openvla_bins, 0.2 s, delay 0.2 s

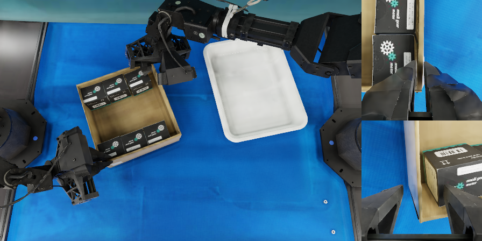R -74 -136 689, -24 37 90, -91 24 -34, 40. L -173 95 609, 61 -1 79, 34 90 -26, 6. Camera 687, -1 -28 -96

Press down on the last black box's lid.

131 128 128 128 128 128 146 128 128 128 128 128 128 7
